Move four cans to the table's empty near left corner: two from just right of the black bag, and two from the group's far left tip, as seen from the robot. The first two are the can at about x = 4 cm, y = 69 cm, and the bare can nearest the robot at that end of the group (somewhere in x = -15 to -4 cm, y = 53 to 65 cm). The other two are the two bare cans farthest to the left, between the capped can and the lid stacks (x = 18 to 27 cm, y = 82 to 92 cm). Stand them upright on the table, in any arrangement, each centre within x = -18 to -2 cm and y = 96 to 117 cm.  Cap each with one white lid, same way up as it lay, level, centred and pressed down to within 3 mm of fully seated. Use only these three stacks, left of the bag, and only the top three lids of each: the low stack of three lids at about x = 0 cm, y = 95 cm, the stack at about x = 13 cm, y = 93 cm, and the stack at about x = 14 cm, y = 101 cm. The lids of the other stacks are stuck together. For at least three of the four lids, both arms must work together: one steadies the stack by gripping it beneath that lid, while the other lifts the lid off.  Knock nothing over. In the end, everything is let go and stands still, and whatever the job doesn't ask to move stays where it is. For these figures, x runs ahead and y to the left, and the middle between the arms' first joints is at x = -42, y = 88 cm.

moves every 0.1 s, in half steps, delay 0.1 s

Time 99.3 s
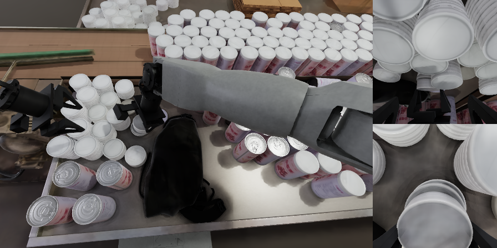C563 R470633316469593482450500587064e573551267 L432609308545588515468500595076e343518223

R500500500500500500507
R500494500
R498490500
R496492498502500498500
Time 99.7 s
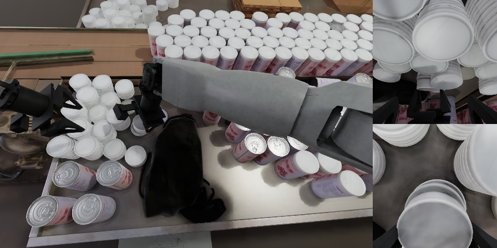C563 R470633316469593482450500587064e573551267 L432609308545588515468500595076e343518223

R494494498502500496500
R494496498502500496500
R494496500504500494500
R494494502504500494500
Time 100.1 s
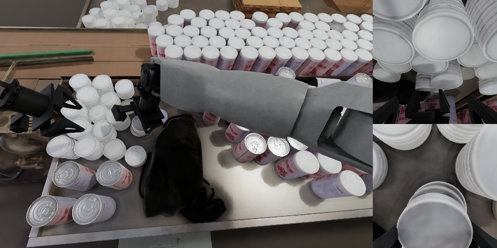C563 R470633315470594483451500587064e573551267 L432609308545588515468500595076e343518223

R488492501
R490492501
R496494502
R498496504
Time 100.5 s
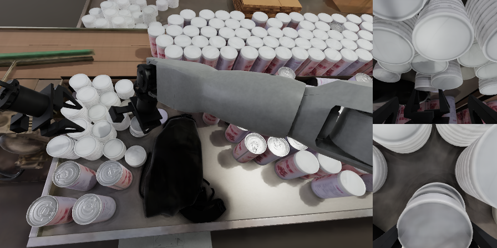C563 R468632315472595484450500587064e572551268 L432609308545588515468500595076e343518223

R500496504
R500496504
R500496504
hold
hold
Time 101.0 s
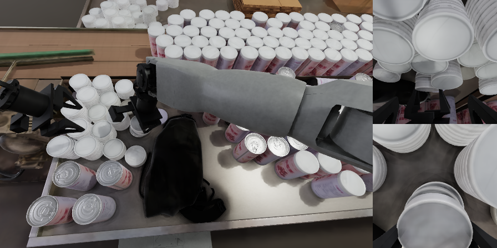C563 R468632315472595484450500587064e572551268 L432609308545588515468500595076e343518223

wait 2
R502502500
R504502500
R504502500500500498514
R504502500500500498506
hold
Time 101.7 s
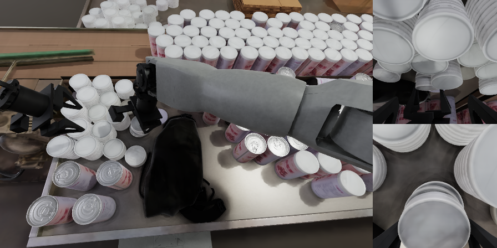C563 R469632315473595484450500587071e572550268 L432609308545588515468500595076e343518223

hold
hold
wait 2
R500500500500500500509
R500500500500500500509
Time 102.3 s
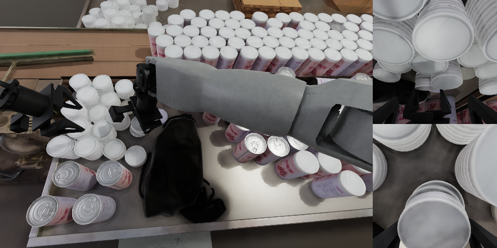C563 R469632315473595484450500587072e572550268 L432609308545588515468500595076e343518223

R500500500500500500506
hold
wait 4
R500482500
R500462500
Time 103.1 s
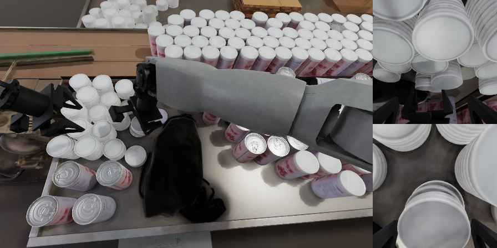C563 R469632315473595484450501587078e572550268 L432609308545588515468500595076e343518223

R500450500
R506450508
R507472508
R508492504
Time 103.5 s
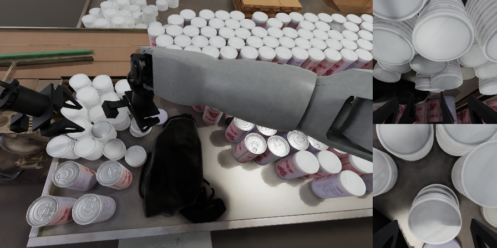C563 R467623315473595484449500586078e573547270 L432609308545588515468500595076e343518223

R504502498
R504504496
R504504498
hold
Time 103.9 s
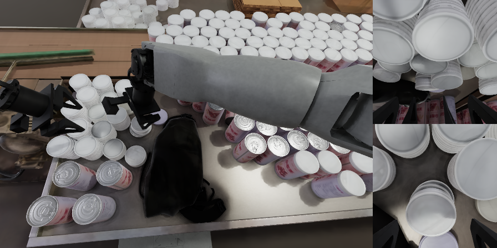C563 R468622316473595485450500586078e574547270 L432609308545588515468500595076e343518223

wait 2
R496500494500510500495
R494498492502520498495
R491500485502528494494
R487498483502534494494
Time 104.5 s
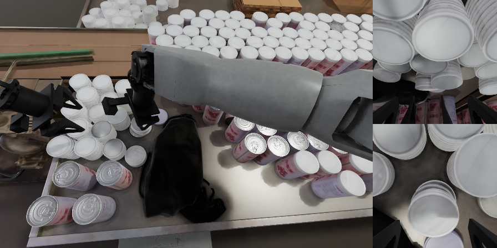C563 R468623315474596488459500591073e575548269 L432609308545588515468500595076e343518223

R483494483502538494494
R481494479502538494494
R483498479502538494494
R481500481502526498494
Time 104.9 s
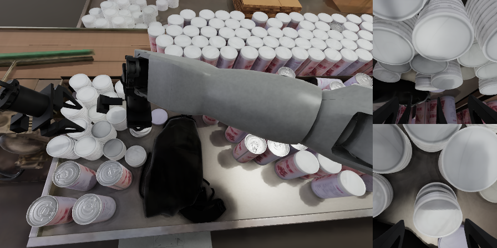C563 R467621313477597498486499599064e575552266 L432609308545588515468500595076e343518223

R483502479500522496494
R483498483502528494494e486304631
R491488491505542488494e473278645
R495470516511560485494e460284636
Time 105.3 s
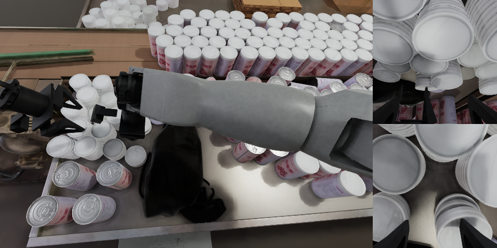C563 R463625305476597497495502600054e574550267 L432609308545588515468500595076e343518223

R505470518513572479494e451306619
R516484505510582473494e448344597
R524500493508590468494e448388571
R531510486506596464494e449440545
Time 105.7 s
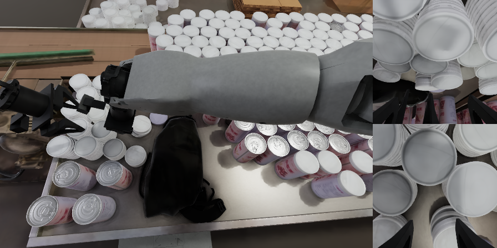C563 R456620308472596504510498599045e571538277 L432609308545588515468500595076e343518223

R531516480506600460494e446474527
R535538478504590462494e445500515
R536552474500576462494e446514505
R532562472500562466494e450526499
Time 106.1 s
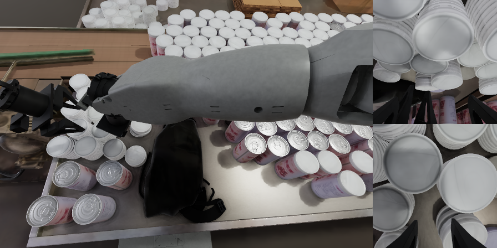C563 R455622308479597513537496593035e567535279 L432609308545588515468500595076e343518223

R526558472498546472494e458528495
R517552479499528482494e468528492
R503542480496510492494
R496526492498502498494
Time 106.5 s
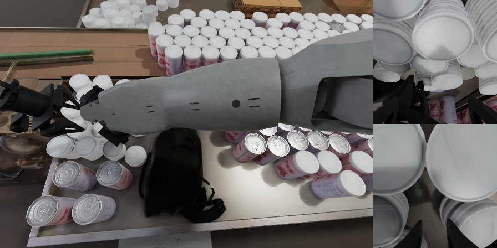C563 R459630304495599516557490582026e562538279 L432609308545588515468500595076e343518223

R496514502502500500494
R492504504502500502494
R492506502502500502494
R494508502500500500494e496516492
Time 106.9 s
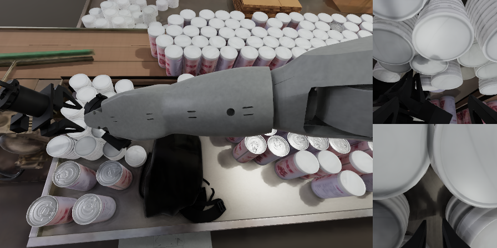C563 R460634304496599516557489581016e561541278 L432609308545588515468500595076e343518223

R492512502500500500495e495520490
R494514496500500500495
R496508496
R494502498
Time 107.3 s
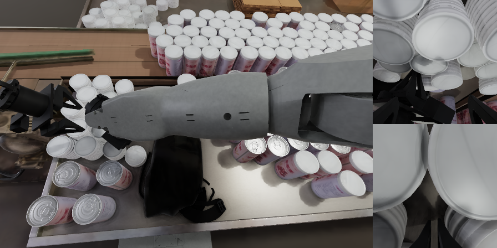C563 R459636305496599516558489581006e561543276 L432609308545588515468500595076e343518223

R494498500
R494498500
R496498500
hold
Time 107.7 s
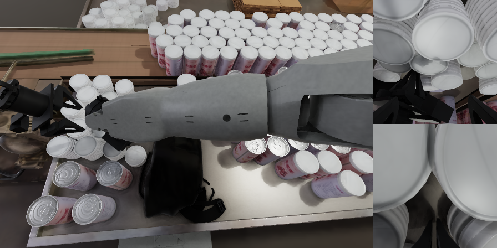C563 R459636304496599516557489581005e560543276 L432609308545588515468500595076e343518223

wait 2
R502500506
R503500512
R503500512
R507498512
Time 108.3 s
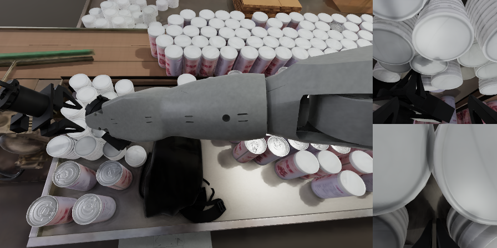C563 R459636305496599516557489581005e560543276 L432609308545588515468500595076e343518223

R507498512
R509498515
R511498517
R511498517e510504497
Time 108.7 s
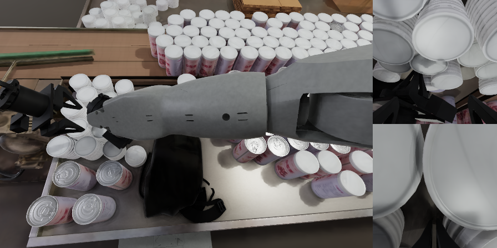C563 R459636306495599516557490581005e560543277 L432609308545588515468500595076e343518223

R511498515e510506495
R515500515
R517504511
R516506507
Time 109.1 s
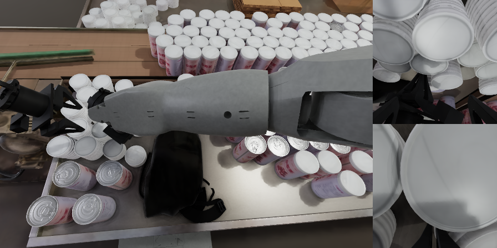C563 R460635309495598516557490581005e561543276 L432609308545588515468500595076e343518223

R512504505
R508502502
R508502502
R508502502
R508502502
R508500502
R508502502
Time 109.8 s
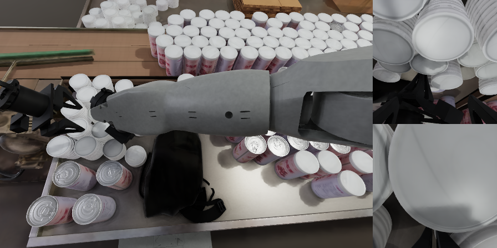C563 R461635309495599516557490581005e561543276 L432609308545588515468500595076e343518223

R504502500
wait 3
R498498496
R496494494
R491494487
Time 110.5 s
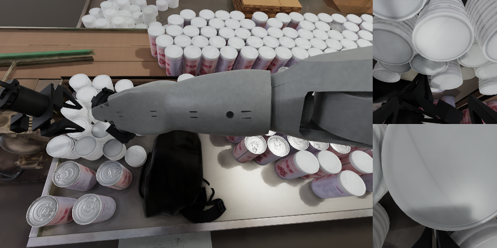C563 R461635310495599516557489581005e562543276 L432609308545588515468500595076e343518223

R487496485
R485498485
R485502485
R483502485
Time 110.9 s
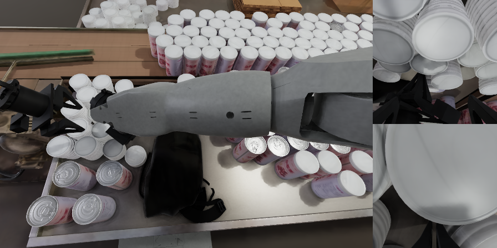C563 R462635308497599517558488581005e562543276 L432609308545588515468500595076e343518223

R485506489
R485508491
R486504493
R488500495
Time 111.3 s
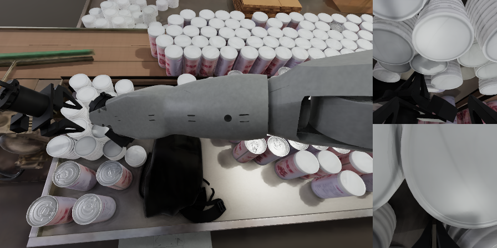C563 R461636307497599516557489581005e561544276 L432609308545588515468500595076e343518223

R490498495
R490498497
R490498497
R488498497
R490498495
R494498496
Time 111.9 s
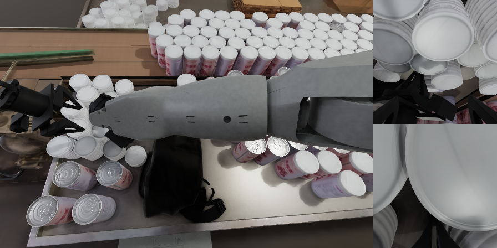C563 R460637307496599516557489581005e561544276 L432609308545588515468500595076e343518223

R498500500
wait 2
R502500504
R506502508
R505502510
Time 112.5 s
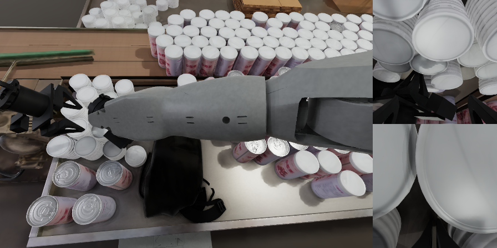C563 R460637306496599516557489581005e561544276 L432609308545588515468500595076e343518223

R509502513
R511502517
R500500500
R500500500500500500500
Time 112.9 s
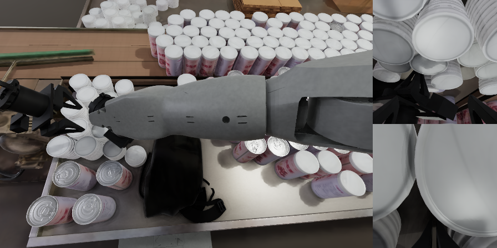C563 R460637307495599515557490582005e561544276 L432609308545588515468500595076e343518223

hold
hold
R504500504
R504500502
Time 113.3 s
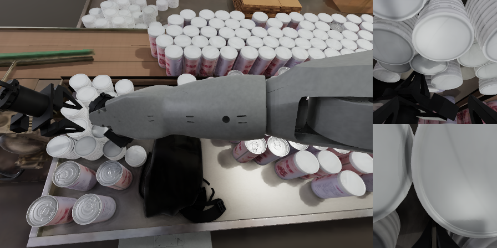C563 R459637307495599515557491582005e561544276 L432609308545588515468500595076e343518223

R504498504
R506496506500502498500
R508498506
R507498508
R509498513
R511498515
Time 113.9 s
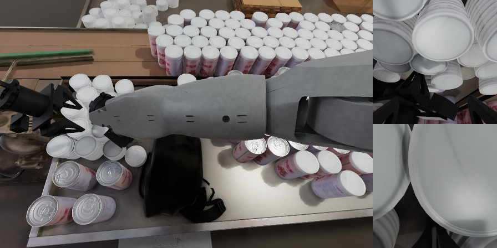C563 R460637307495599515557491581005e561544276 L432609308545588515468500595076e343518223

R511498517
R511498515
R509498515
R511498515
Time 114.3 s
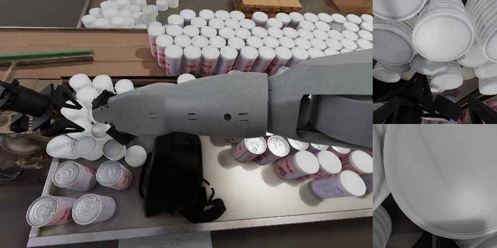C563 R461637309495599515557491581005e561543276 L432609308545588515468500595076e343518223

R509498513
R507498508
R506498506
R504498504
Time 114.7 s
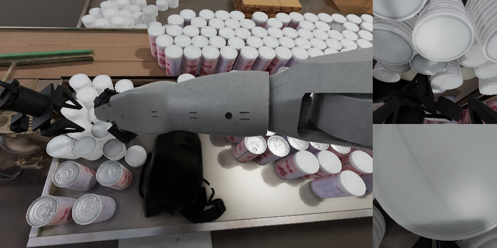C563 R462637310495599515557490581005e561543276 L432609308545588515468500595076e343518223

R504498504
R504500504
hold
hold
hold
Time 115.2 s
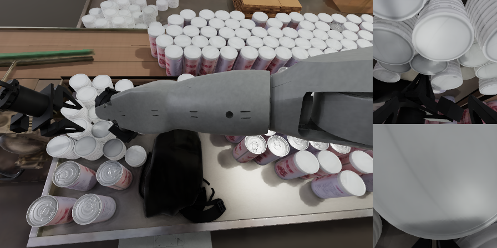C563 R462637310496599515558490581005e562543276 L432609308545588515468500595076e343518223

hold
R494496492
R487490483
R489470485
R489454485
R494430498500494502500
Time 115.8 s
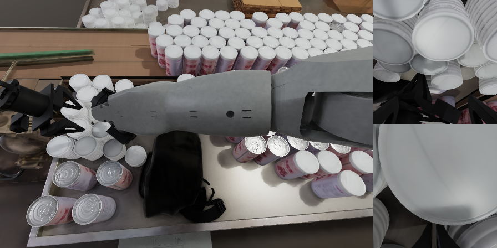C563 R462634308497599515557490581005e562541277 L432609308545588515468500595076e343518223

R501414510502490502500
R507430520502478506540
R509458525500468508540
R514482527502464506540
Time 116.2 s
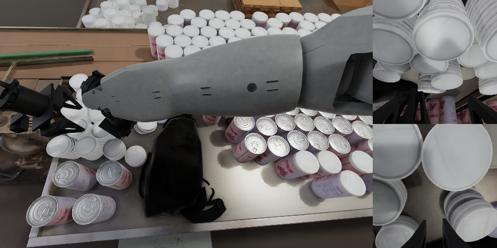C563 R461622308491599512547493588028e565531282 L432609308545588515468500595076e343518223

R515492523500464508540
R513496515498464508530
R515498515498466508514
R515498515498468508500
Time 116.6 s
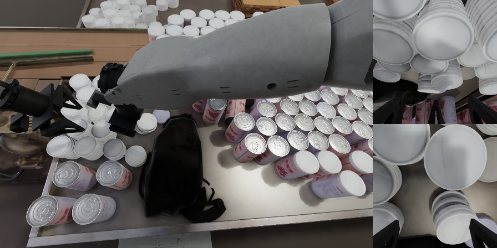C563 R464620311484598507522496597077e569523284 L432609308545588515468500595076e343518223

R515498517498466508500e525504491
R513498519498466508500e520504493
R513500517497466510500
R511506511497466510500
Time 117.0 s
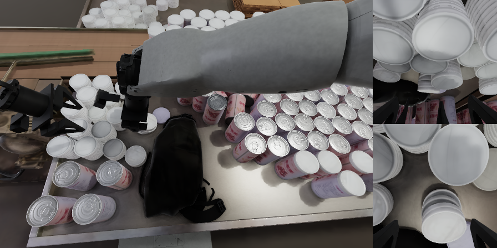C563 R466619314477597501497499600078e573522283 L432609308545588515468500595076e343518223

R513508509498464508500e510506495
R509506511498466508500
R507506512498468508500
R506508502498480504500e505524490
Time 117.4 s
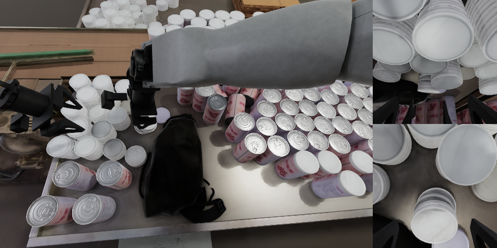C563 R469620316473596492472500596078e575522283 L432609308545588515468500595076e343518223

R502508504498480506500e505532486
R500514500496476508500
R508522493496480504500
R504516498498486502500e501536484
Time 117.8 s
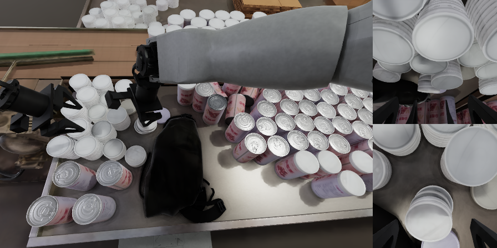C563 R471622318471595487457500590078e575525281 L432609308545588515468500595076e343518223

R498506500498486504500e503544480
R494508492498492506500
R505520482
R503512488
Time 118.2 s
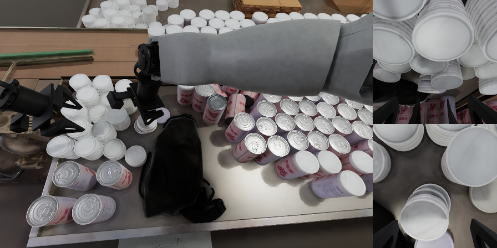C563 R470622319470594485451499587078e575529280 L432609308545588515468500595076e343518223

R498504496
R496500498
R496500498
R496502496
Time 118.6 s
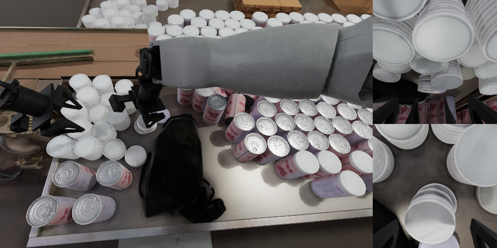C563 R471623318471594484451500587078e575530279 L432609308545588515468500595076e343518223

R498502496
R498502496
hold
hold
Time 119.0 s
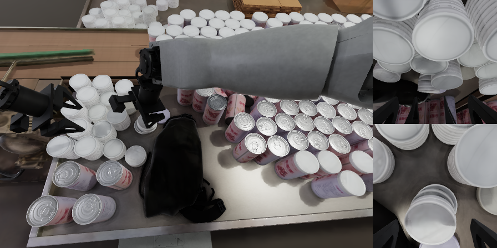C563 R471623317471594484451500587078e576531279 L432609308545588515468500595076e343518223

hold
R502500500500508500500
R502500500500516500500
R506502498500526500500e522546469
R510506495498532498500e527560458
R515514489496538498500e527562456
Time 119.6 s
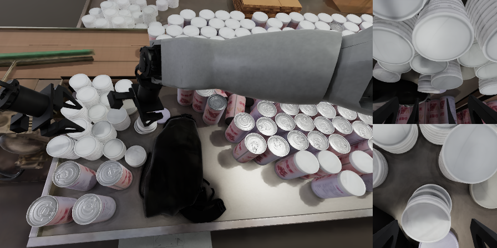C563 R470621320468594489462498592078e577534277 L432609308545588515468500595076e343518223

R517524479496538498500
R515522481496536498500
R511512487496534500500
R506512496500524500500
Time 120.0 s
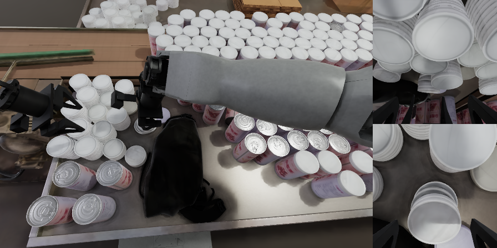C563 R472624317467594496487500599078e581543269 L432609308545588515468500595076e343518223

R506518496500512500500
R504520496498506500500
R504518494498506498500
R504516500
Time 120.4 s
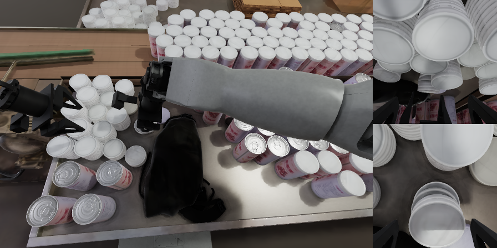C563 R472626317467594499495500600078e582547267 L432609308545588515468500595076e343518223

R502514500
R500516502
R498510500
R496504498e498492506
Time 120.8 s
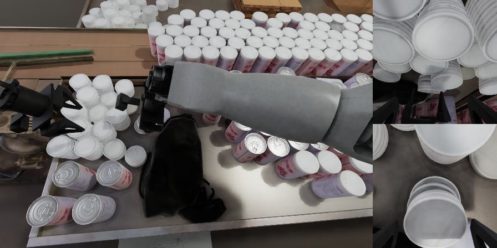C563 R474629317468595499497500600078e582548266 L432609308545588515468500595076e343518223

R496500498e500490508
hold
R496494506
R496492508
